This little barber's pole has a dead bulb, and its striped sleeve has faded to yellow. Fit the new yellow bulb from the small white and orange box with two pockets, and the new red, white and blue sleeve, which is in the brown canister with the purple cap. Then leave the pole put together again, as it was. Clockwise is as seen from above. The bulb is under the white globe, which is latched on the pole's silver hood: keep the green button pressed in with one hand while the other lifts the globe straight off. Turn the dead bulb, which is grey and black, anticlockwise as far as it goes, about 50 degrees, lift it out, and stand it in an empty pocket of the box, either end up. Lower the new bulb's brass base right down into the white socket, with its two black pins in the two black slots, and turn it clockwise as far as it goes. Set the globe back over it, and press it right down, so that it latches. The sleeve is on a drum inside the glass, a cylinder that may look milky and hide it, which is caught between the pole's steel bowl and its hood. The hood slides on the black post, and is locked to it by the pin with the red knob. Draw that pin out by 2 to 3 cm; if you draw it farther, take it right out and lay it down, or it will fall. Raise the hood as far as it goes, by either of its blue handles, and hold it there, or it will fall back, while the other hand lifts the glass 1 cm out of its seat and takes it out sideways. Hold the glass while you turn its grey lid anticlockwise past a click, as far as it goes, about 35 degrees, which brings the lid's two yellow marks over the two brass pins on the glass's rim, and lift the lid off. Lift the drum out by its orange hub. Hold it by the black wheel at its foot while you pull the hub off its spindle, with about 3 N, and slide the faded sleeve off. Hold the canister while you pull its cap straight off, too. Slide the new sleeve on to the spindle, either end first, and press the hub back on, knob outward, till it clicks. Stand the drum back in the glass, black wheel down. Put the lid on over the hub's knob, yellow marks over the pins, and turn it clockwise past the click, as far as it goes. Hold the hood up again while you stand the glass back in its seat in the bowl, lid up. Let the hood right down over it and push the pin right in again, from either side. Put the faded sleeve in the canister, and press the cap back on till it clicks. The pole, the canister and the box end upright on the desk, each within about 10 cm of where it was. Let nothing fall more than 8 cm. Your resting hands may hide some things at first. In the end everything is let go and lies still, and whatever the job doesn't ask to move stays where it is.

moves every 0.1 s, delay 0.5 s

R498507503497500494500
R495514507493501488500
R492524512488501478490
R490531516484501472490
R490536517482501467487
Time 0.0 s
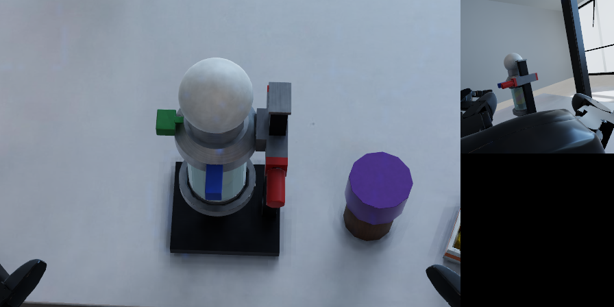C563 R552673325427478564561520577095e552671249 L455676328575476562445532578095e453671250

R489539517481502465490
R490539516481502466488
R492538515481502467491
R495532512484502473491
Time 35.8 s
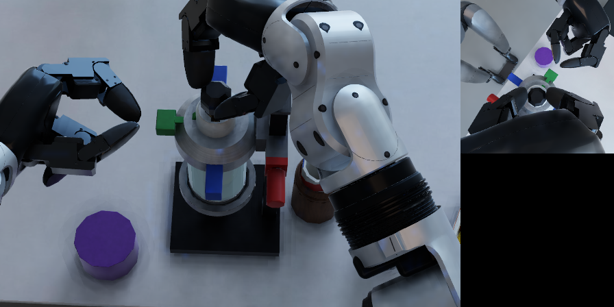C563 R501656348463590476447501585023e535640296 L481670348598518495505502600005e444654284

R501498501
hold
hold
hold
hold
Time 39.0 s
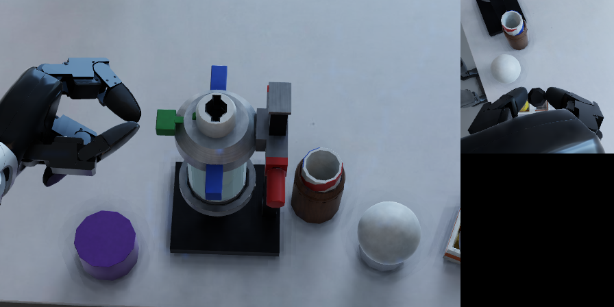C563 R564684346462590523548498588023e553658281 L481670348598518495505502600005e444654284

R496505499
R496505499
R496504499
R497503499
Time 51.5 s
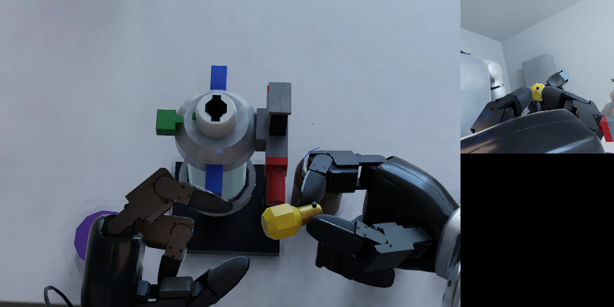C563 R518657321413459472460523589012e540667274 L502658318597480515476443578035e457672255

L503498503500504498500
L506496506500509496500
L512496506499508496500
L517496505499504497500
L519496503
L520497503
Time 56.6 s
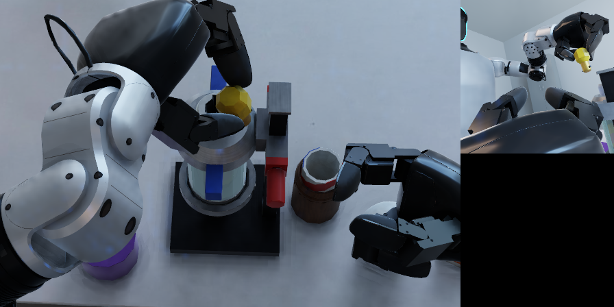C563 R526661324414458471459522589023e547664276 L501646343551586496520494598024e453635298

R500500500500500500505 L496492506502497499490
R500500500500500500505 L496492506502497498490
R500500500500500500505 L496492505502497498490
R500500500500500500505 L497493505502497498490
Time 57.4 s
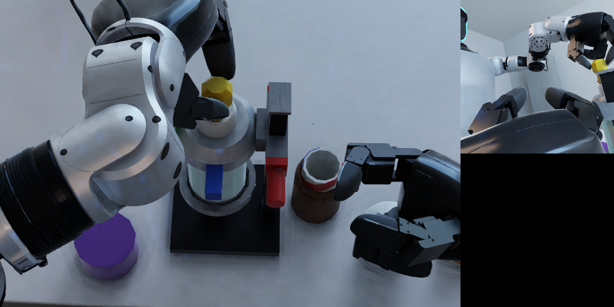C563 R526661324414458471460522589023e547664276 L499652346539592490516504599024e458629300

R500500500500500500505
R500500500500500500505
R500500500500500500505
R500500500500500500505 L500500500501492501490
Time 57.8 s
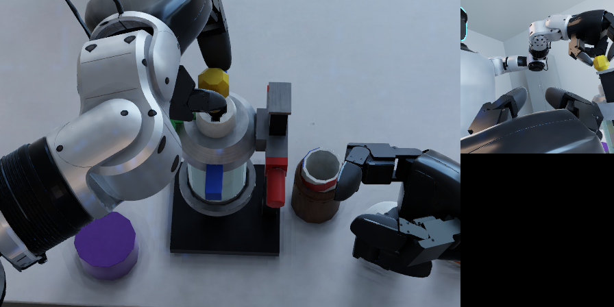C563 R526661324414458471460522589023e547664276 L498651347540591492514503599024e458628300

R500500500500500500505 L500501500501483501490
R500500500500500500505 L500502499501472501490
R500500500500500500505 L498503499501465501490
R500500500500500500505 L496503500501462501490
R500500500500500500505 L491501502503459502490e558528486
R500500500500500500505 L489500500504463504490
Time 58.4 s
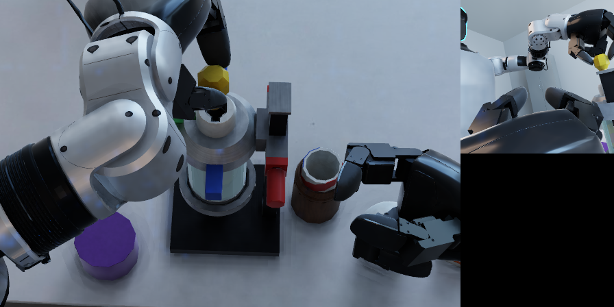C563 R526661324414458471460522589023e547664276 L499650347540591496506501600024e461629300

R500500500500500500505 L489501499503466506490
R500500500500500500505 L489506499500479506490
R500500500500500500505 L490503501500491504490
R500500500500500500505 L495501501501498503490
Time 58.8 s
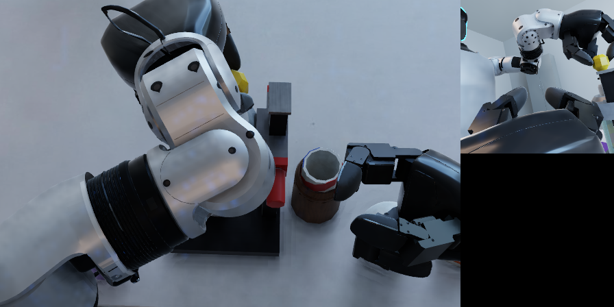C563 R526661324414458471460522589023e547664276 L501650347541590511470502595024e475633299

R500500500500500500505 L501499500501501503490
R499500500500500500505
R500500500500500500505 L502500499
R500500500500500500505 L503500499
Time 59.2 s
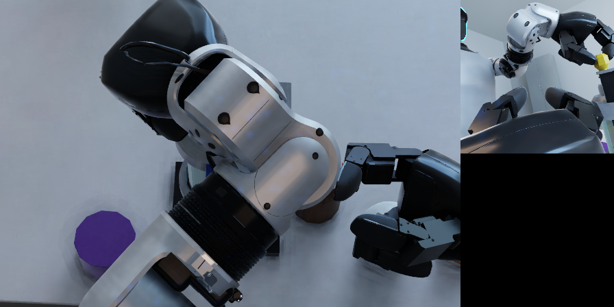C563 R526661324414458471460522589023e547664276 L499651347534591523443500582024e487635294

R500500500500500500505 L502500499
R500500500500500500505
R500500500500500500505
R500500500500500500505
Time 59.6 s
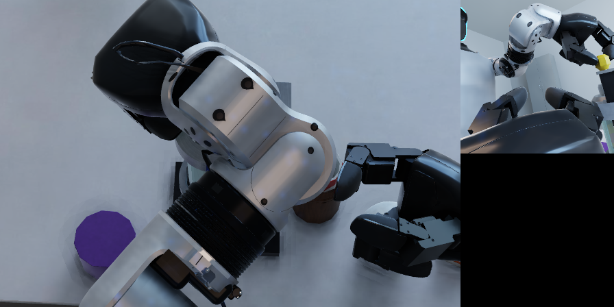C563 R526661324414458471460522589023e547664276 L498651347532592524443499582024e487635294

R500500500500500500505
R500500500500500500505
R500500500500500500505 L499501500499500501490
R500500500500500500505 L500502500498500502490
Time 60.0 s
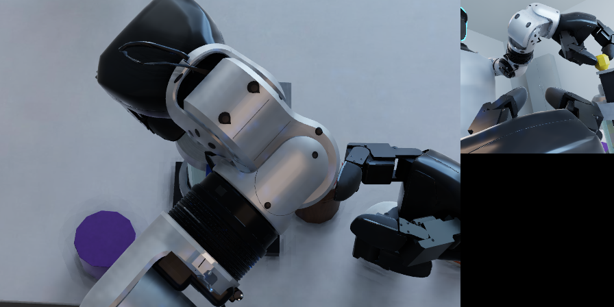C563 R526661324414458471460522589023e547664276 L499651347532592524444498583024e487635294

R500500500500500500505 L499502499498500502490
R500500500500500500505 L500503499
R500500500500500500505 L501503499
R500500500500500500505 L501503500
R500500500500500500505 L502503500
R500500500500500500505 L502506500
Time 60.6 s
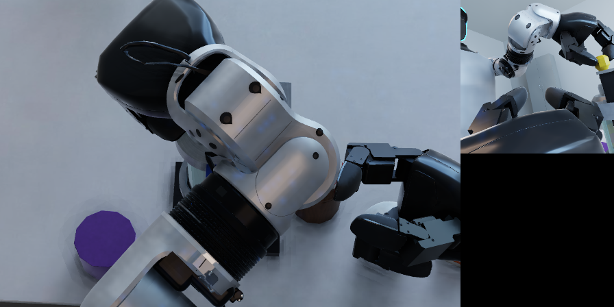C563 R526661324414458471460522589023e547664276 L499651347530593523444498583024e487635294

R500500500500500500505 L502508499
R500500500500500500505 L502507499
R500500500500500500505 L502509499
R500500500500500500505 L502512498
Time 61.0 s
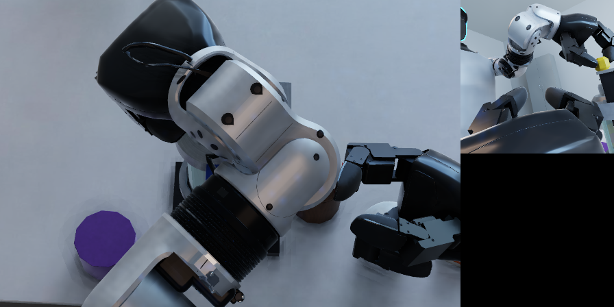C563 R526661324414458471460522589023e547664276 L498652347529593523444497583024e488635294

R500500500500500500505 L501512498497500498490
R500500500500500500505 L500500500500500500490
R500500500500500500505
R500500500500500500505
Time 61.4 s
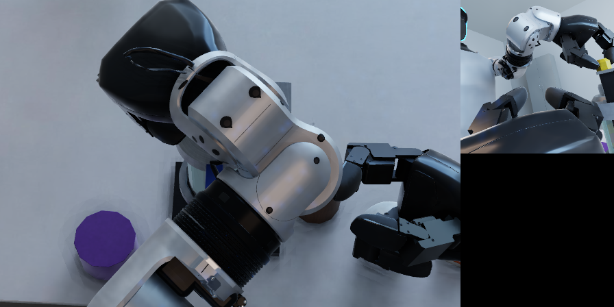C563 R526661324414458471460522589023e547664276 L498652347528593525444495583024e488636294

R500500500500500500505
R500500500500500500505
R500500500500500500505 L500497500
R500500500500500500505 L500493500
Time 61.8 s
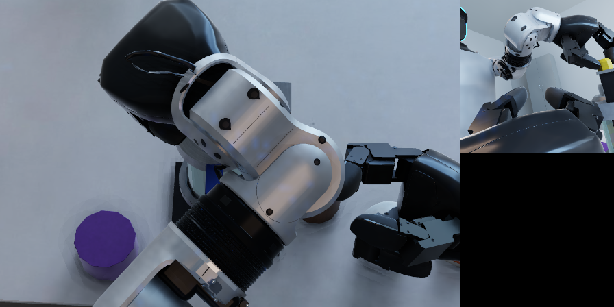C563 R526661324414458471460522589023e547664276 L499652347529592526444494583024e488636293

R500500500500500500505 L500494500
R500500500500500500505 L500495501
R500500500500500500505 L501497501
R500500500500500500505 L500497501
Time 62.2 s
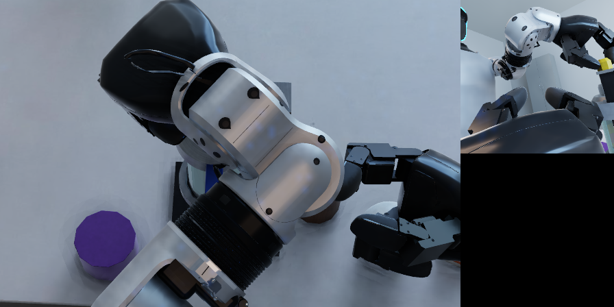C563 R526661324414458471460522589023e547664276 L499652347529592525444495583024e488636294

R500500500500500500505 L501498500
R500500500500500500505 L502498500
R500500500500500500505 L501497501
R500500500500500500505 L500497501
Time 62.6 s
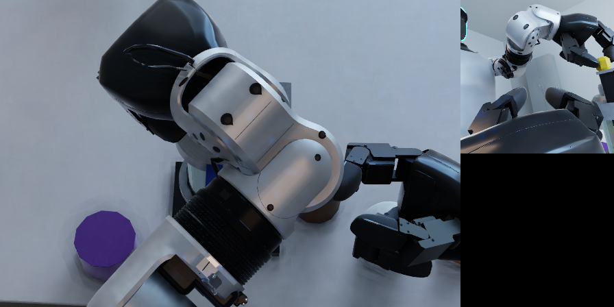C563 R526661324414458471460522589023e547664276 L498651347528593525444495582024e488635294

R500500500500500500505
R500500500500500500505
R500500500500500500505
R500500500500500500505
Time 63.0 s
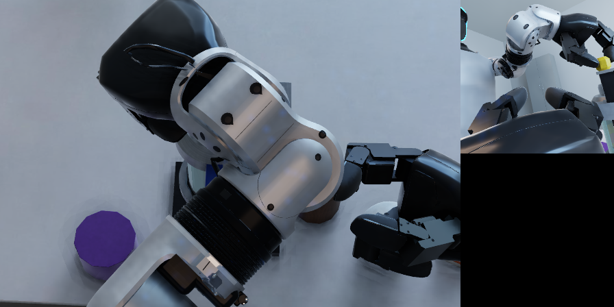C563 R526661324414458471460522589023e547664276 L498651347528593526444494582024e488635294

R500500500500500500505 L500501498501501496490
R500500500500500500505 L501501496501502493490
R500500500500500500505 L500499497502501496490
R500500500500500500505 L502498499
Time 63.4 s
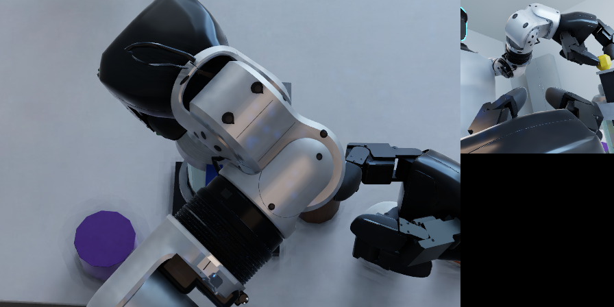C563 R526661324414458471460522589023e547664276 L499651347528592526444494583024e488635294

R500500500500500500505
R500500500500500500505
R500500500500500500505
R500500500500500500505
R500500500500500500505
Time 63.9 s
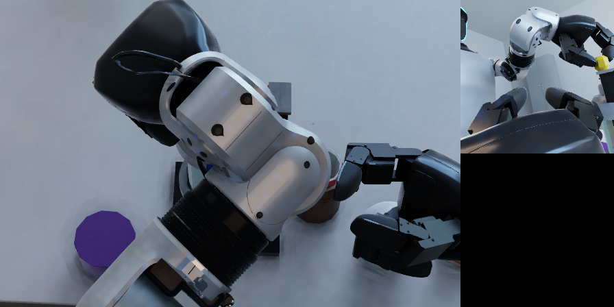C563 R526661324414458471460522589023e547664276 L499651346534590526445497583024e486637294

R500500500500500500505
R500500500500500500505
R500500500500500500505
R500500500500500500505 L500501499
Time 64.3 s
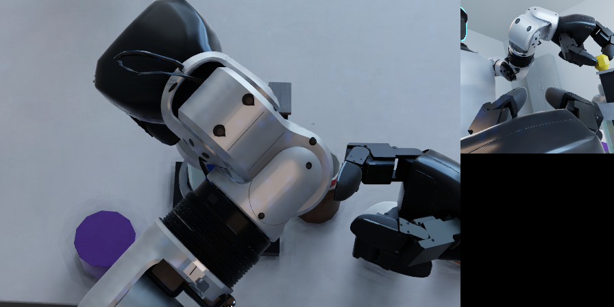C563 R526661324414458471460522589023e547664276 L499651346534591526445497583024e486637294

R500500500500500500505 L500502499
R500500500500500500505 L500503500
R500500500500500500505 L499504500
R500500500500500500505 L500505500
R500500500500500500505 L500505500
R500500500500500500505 L500506500
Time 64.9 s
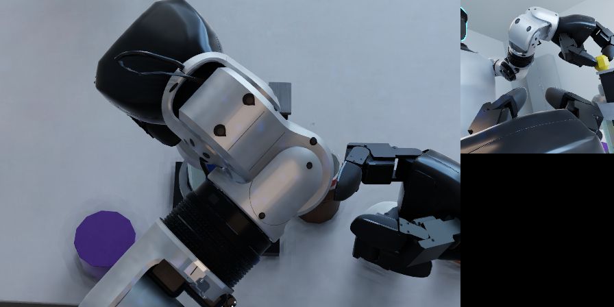C563 R526661324414458471460522589023e547664276 L499651346534591525445497583024e486637294

R500500500500500500505 L500509499
R500500500500500500505 L500507499
R500500500500500500505e500500500 L500504500e499502499
R500500500500500500505 L500505500
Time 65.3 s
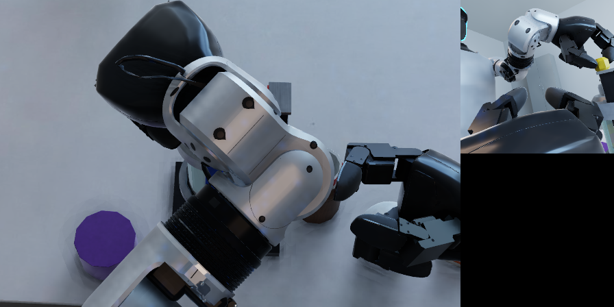C563 R526661324414458471460522589023e547664276 L499652346533591526445496583024e486638294

R500500500500500500505e500500500 L500505500e499503499
R500500500500500500505 L500507500
R500500500500500500505 L500505500
R500500500500500500505e500500500 L500504499e499502500
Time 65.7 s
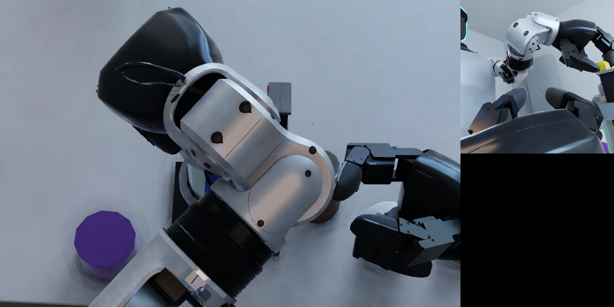C563 R526661324414458471460522589024e547664276 L499654346533591526445496583024e487639293

R500500500500500500505 L500502499
R500500500500500500505
R500500500500500500505
R500500500500500500505
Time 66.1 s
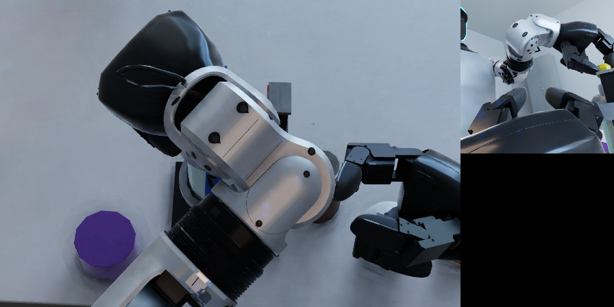C563 R526661324414458471460522589024e547664276 L499655346533591526444496583024e487640293

R500500500500500500505 L500503500500503500490
R500500500500500500505 L500505500499505500490
R500500500500500500505 L500506500499506500490
R500500500500500500505 L500505501500506500490
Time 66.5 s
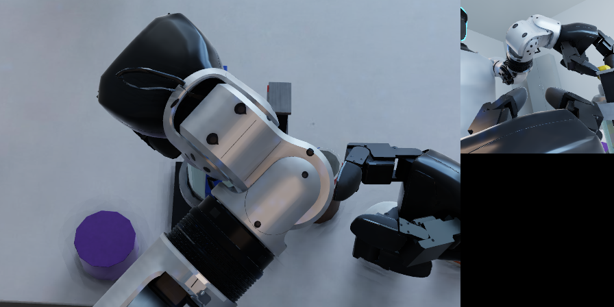C563 R526661324414458471460522589024e547664276 L499656346534590526444497583024e486640293

R500500500500500500505 L500504500500504500490
R500500500500500500505 L500504500
R500500500500500500505 L499504499
R500500500500500500505 L499504499
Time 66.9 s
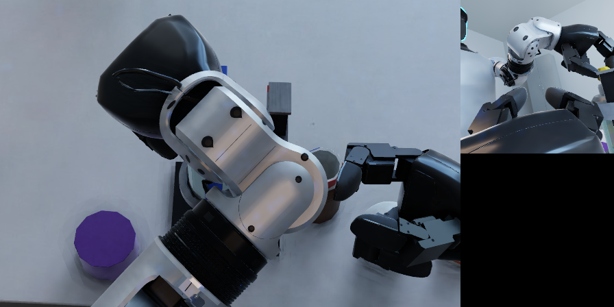C563 R526661324414458471460522589024e547664276 L499657346535590524448497585024e485642293

R500500500500500500505 L499504499
R500500500500500500505 L499504500
R500500500500500500505 L499504500
R500500500500500500505 L499504499
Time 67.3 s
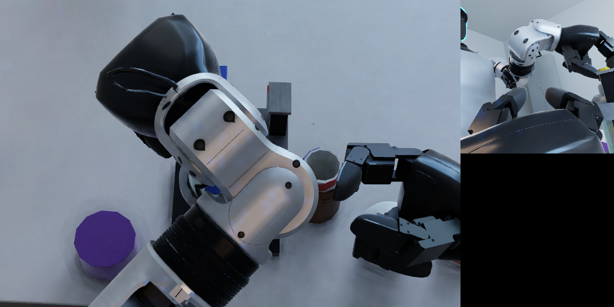C563 R526661324414458471460522589024e547664276 L499657347536590524451496587024e484643293

R500500500500500500505 L500500500500500500490
R500500500500500500505
R500500500500500500505
R500500500500500500505
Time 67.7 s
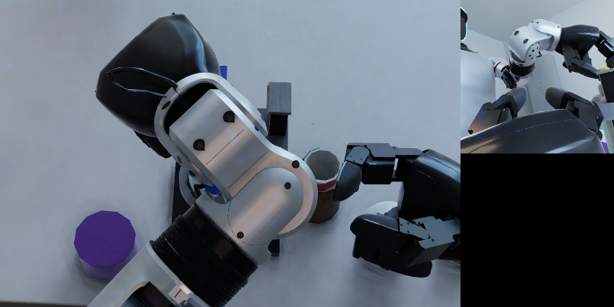C563 R526661324414458471460522589024e547664276 L499657347536590524451496587024e484643293

R500500500500500500505 L500501500500502500490
R500500500500500500505 L500501500500504500490
R500500500500500500505 L500500500500509500490
R500500500500500500505 L500501500500513500490
R500500500500500500505 L501500500500517500490
R500500500500500500505 L501500500500519500490
R500500500500500500505 L501500500500519501490
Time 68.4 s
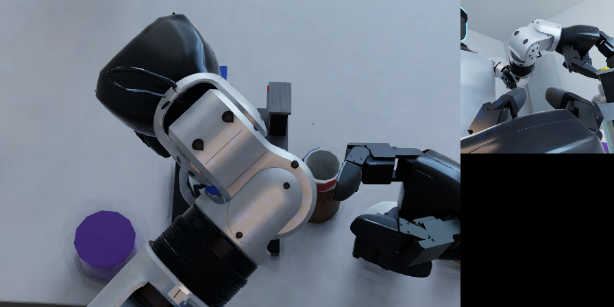C563 R526661324414458471460522589024e547664276 L499657347537590524453496588024e483644293

R500500500500500500505 L501500501500519501490
R500500500500500500505 L500500501500519500490
R500500500500500500505 L500501501499520499490
R500500500500500500505 L501500500500520499490
